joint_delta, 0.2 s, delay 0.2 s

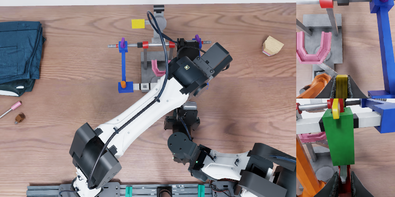R joints 61 93 20 57 61 18, 282 -48 135, 99 -2 -13, -3 -100 -6, 13. L joints -51 111 107 -64 -25 -44, 344 -49 214, 55 0 -84, -1 -100 -1, 12. Camera 22 55 891, 33 0 -94, -1 -100 0

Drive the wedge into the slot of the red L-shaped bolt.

R505511505496498501487 L504491464508500504488
